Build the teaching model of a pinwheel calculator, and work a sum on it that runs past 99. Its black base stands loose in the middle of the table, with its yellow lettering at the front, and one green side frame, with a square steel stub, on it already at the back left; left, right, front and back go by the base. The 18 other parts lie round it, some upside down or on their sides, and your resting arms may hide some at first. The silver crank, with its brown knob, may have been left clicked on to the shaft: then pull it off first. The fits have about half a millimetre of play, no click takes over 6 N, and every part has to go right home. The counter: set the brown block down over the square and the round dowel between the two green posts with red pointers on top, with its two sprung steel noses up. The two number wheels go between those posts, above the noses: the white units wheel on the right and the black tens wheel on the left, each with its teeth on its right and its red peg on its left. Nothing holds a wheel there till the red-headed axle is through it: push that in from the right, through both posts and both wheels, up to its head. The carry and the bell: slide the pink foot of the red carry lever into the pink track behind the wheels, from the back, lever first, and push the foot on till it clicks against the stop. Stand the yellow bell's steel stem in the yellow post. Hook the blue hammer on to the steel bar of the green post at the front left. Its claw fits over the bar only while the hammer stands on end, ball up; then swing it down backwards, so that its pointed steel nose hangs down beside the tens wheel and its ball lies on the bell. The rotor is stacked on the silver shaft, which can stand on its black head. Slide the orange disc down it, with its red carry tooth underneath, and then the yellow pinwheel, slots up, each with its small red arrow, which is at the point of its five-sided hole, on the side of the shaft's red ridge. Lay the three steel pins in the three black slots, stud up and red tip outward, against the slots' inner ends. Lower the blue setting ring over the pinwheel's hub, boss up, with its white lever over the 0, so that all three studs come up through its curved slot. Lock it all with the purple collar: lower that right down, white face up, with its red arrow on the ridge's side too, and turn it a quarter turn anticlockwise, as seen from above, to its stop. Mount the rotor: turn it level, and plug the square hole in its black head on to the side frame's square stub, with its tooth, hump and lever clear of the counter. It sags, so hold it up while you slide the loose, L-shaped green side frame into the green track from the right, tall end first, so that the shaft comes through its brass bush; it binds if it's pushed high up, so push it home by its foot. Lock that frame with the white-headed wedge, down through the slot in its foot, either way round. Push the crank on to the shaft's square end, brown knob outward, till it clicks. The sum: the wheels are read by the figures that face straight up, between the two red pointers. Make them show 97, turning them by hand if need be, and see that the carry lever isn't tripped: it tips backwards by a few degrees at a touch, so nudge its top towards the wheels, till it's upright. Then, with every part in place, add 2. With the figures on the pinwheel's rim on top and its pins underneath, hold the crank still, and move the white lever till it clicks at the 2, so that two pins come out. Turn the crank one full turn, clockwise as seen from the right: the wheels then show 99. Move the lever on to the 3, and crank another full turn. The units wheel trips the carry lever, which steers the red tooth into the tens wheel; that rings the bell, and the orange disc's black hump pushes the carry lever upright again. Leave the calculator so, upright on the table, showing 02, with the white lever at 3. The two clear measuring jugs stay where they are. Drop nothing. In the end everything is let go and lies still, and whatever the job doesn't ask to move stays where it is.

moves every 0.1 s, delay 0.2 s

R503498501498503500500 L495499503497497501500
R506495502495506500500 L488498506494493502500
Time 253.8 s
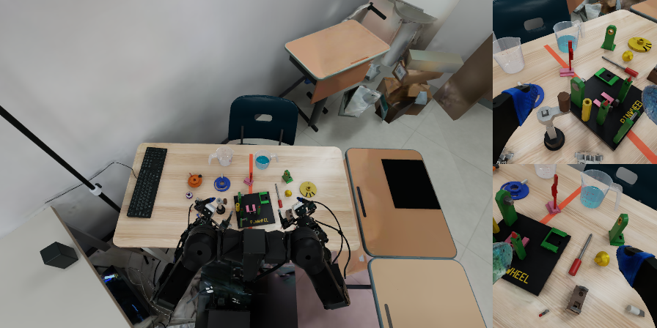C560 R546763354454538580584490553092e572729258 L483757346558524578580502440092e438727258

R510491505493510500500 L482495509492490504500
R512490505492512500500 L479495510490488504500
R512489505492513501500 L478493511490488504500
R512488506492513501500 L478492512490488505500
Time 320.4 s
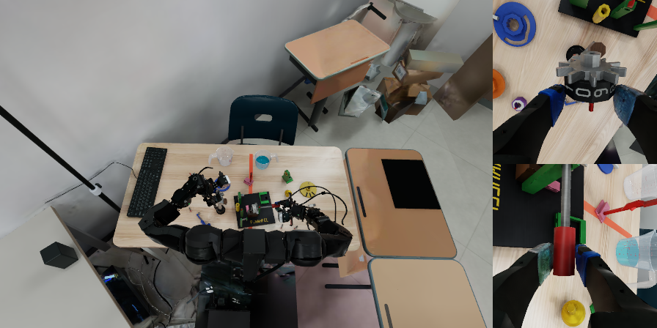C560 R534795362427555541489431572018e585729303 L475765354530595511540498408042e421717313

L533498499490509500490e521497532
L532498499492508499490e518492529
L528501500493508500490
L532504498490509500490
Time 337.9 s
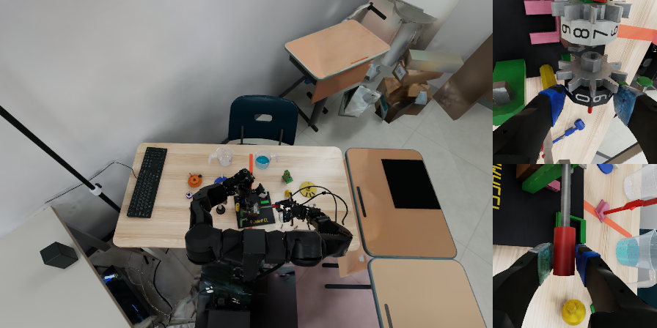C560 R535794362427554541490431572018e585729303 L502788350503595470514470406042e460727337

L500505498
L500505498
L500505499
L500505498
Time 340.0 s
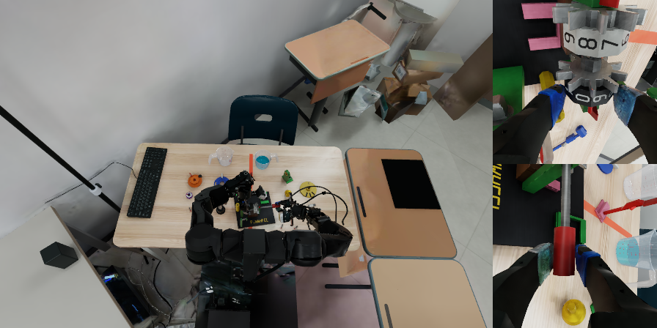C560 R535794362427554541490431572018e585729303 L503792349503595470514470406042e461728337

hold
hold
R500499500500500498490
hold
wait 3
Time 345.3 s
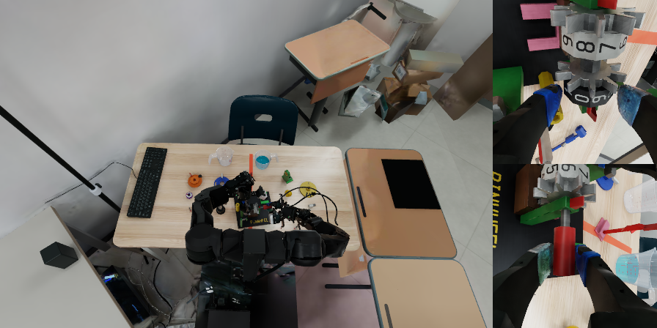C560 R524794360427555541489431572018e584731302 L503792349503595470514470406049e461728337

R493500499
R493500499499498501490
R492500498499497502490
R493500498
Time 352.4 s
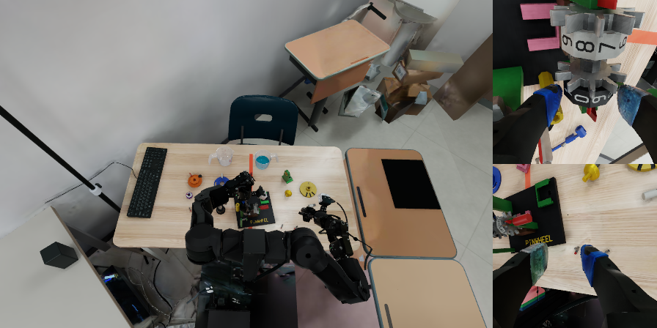C560 R565766347466575557590544496028e584719262 L503792349503595470514470406049e461728337

L500487504
L500474509
L500480509
L502491506
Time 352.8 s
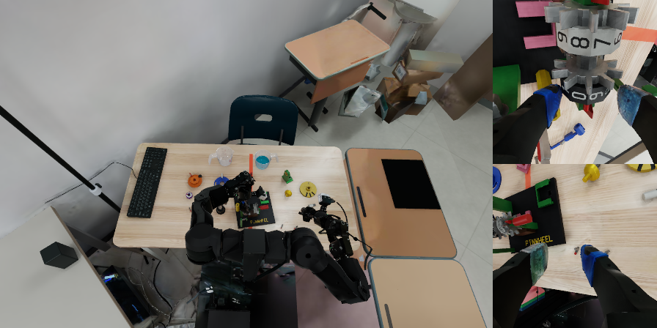C560 R565766347466575557590543496028e584719262 L502790349502595469514469406049e461728337

hold
hold
hold
L500483506502497499479
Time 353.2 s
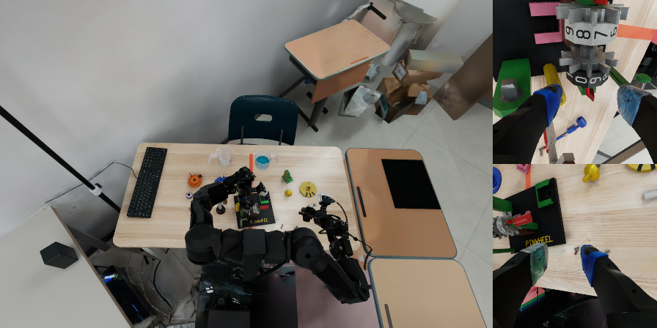C560 R565766347466575557590544496028e584719262 L503786351503595470513470405049e460726338

L501468512504494498479
L501474522508490497489
L501488526511487496500
L502498524510485496500
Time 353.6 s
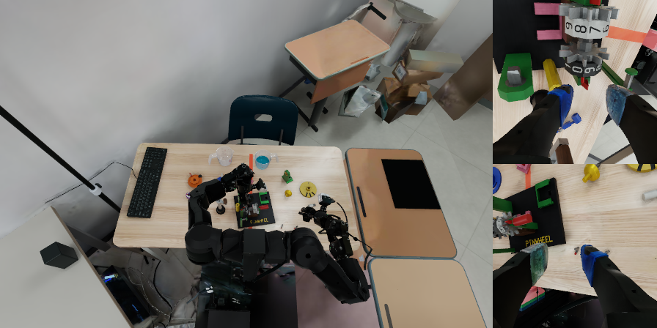C560 R565766347466575557590544496028e584719262 L504779354507596473519472406029e457723339

L503499524510485495500
L504500524510485495500
L502500523509485495500e497507495
L503500523509485495500e498508494
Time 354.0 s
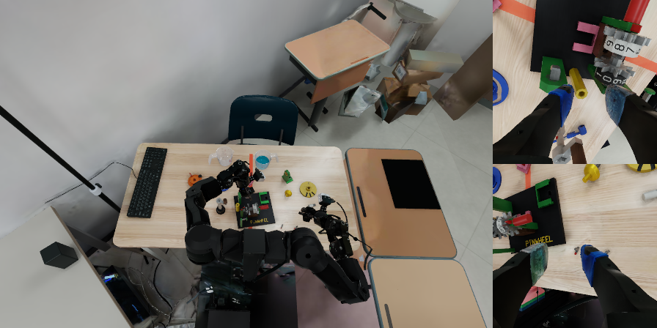C560 R565766347466575557590543496028e584719262 L506778364517598490538484409029e454721339

L504500522509485494500
L503501522510485495500
L502500523510485496500
L503500522509485495500
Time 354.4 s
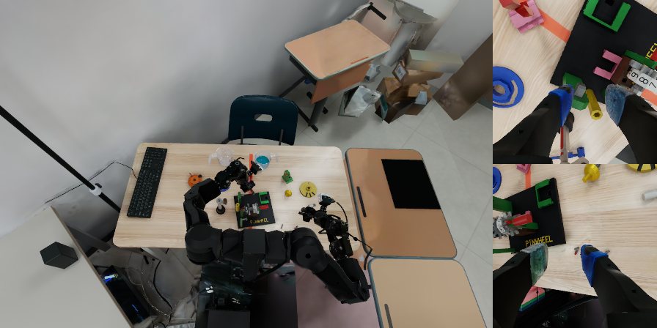C560 R565766347466575557590543496028e584719262 L508778375524597508556493418029e453724338

L503500523510485495500
L501501513506491497500
L501501511504493498500
L502500515506491497500
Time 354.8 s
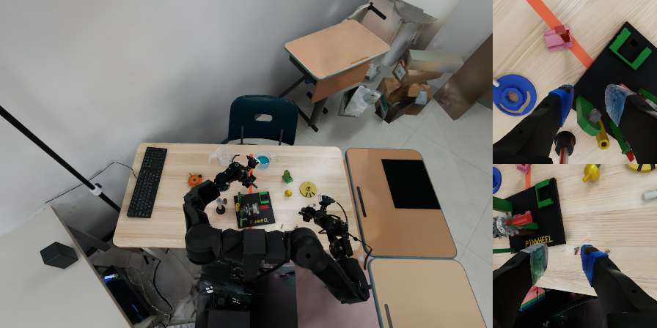C560 R565766347466575557590543496028e584719262 L510778384527593525571499429029e453725337

L502500515506491497500
L501502508503495498500
L501502506502495499500
L501502507503495499500
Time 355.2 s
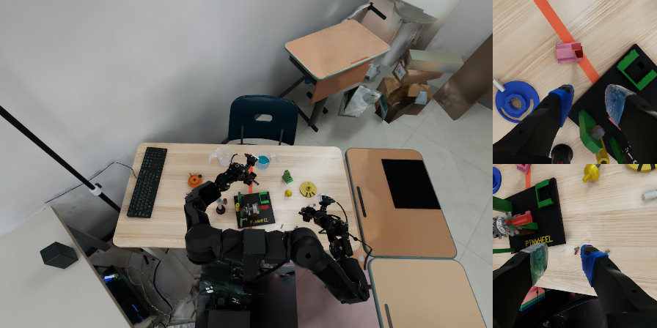C560 R565766347466575557590543496028e584719262 L511778390527590535579501438029e454726336

L502502508503495499500
L501503508503495499500
L501503508503495498500e506507497
L500503507503495498500
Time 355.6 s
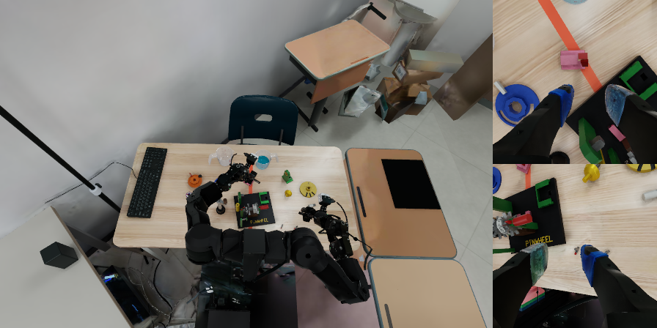C560 R565766347466575557590543496028e584719262 L511779393526588539582501443029e455727336

L501503503501497499500
L500502501
hold
hold
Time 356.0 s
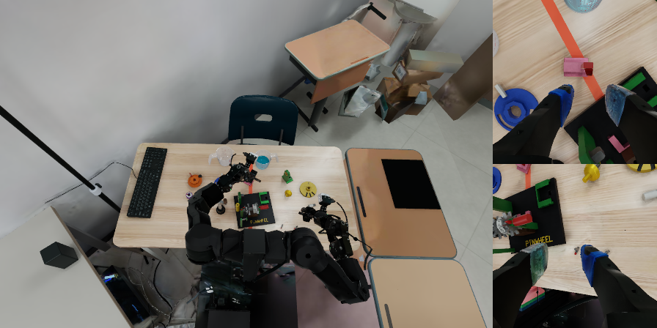C560 R565766347466575557590543496028e584719262 L512780395525586544585502448029e457729335

hold
L501503502
L502505503
L502506503
L502507503
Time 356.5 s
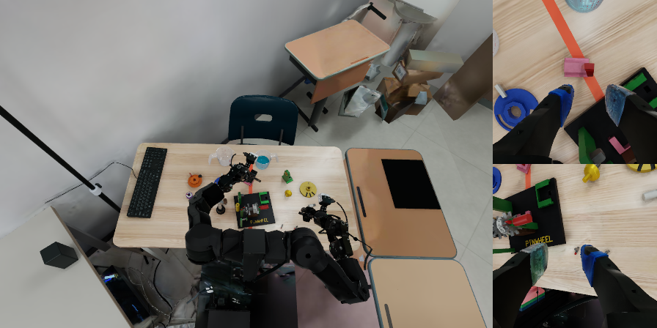C560 R565766347466575557590543496028e584719262 L512780396525586544586502448029e458729335

L502507504501500499500
L502506503
L501507502
L501508502
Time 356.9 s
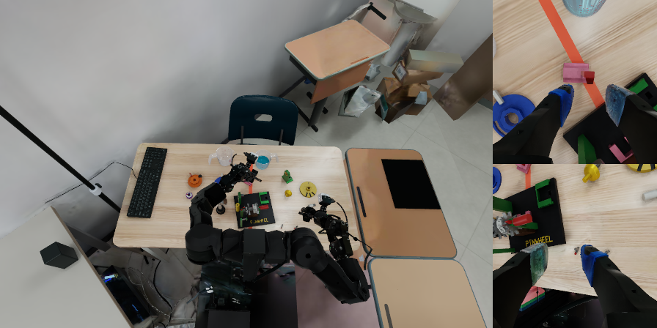C560 R565766347466575557590543496028e584719262 L513782397526586545586501448029e460729336

L502508503
L501507503
L502507503
L501506503
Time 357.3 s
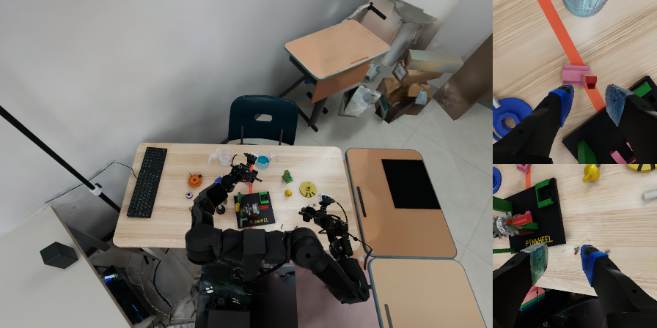C560 R565766347466575557590543496028e584719262 L513785398526586545586501449029e462729336

L501506503
L501506504
L502505504
L501504504
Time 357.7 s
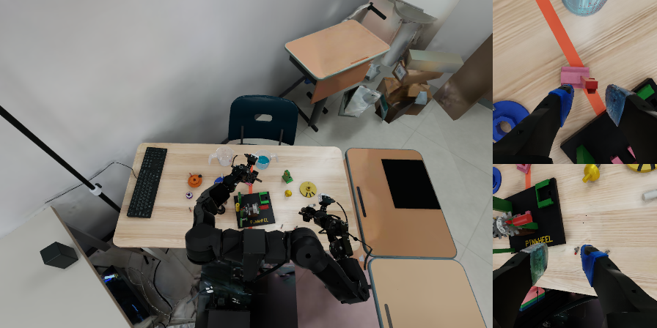C560 R565766347466575557590543496028e584719262 L514788399526586544586500449029e465729336

L500502503
hold
hold
hold
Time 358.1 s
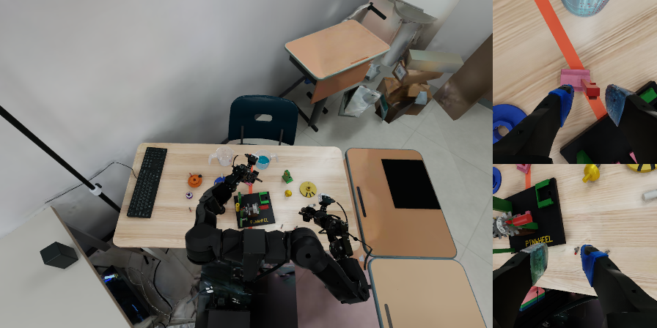C560 R565766347466575557590543496028e584719262 L514790400526586544586500449029e467729337

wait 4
L501500500500500500472
L501500500500500500472
L500500500500500500487
L499500500500499500492
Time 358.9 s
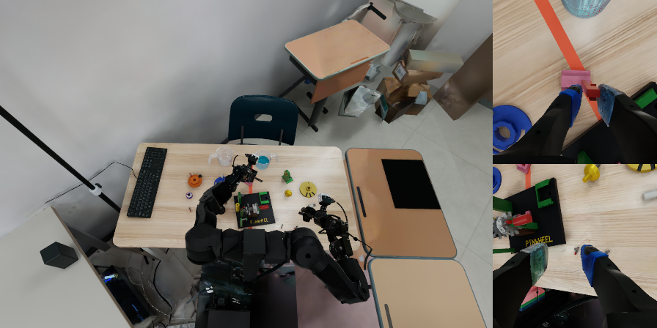C560 R565766347466575557590543496028e584719262 L514790400526586545586501449012e467729337

L500500500500500500492
L500500499500500500492
hold
hold
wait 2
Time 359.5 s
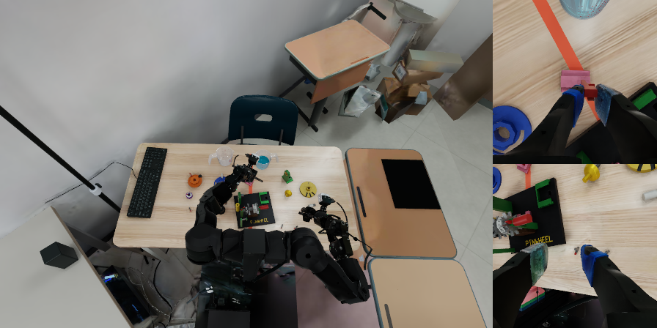C560 R565766347466575557590543496028e584719262 L515789400526586545586501449010e467729337

L500489498500502500492
L500478496500504500492
L500478489500510500492
L502481484501516499492
L501488479501519499492
